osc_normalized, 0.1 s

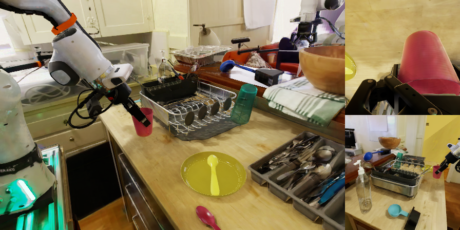R 387 -38 112, 51 -4 -86, 6 100 -1, 74. Camera 188 -645 427, 41 80 -43, 87 -48 -6

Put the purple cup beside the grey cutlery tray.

[0.004, -0.054, -0.001, 0.000, 0.002, -0.012, 0.23]
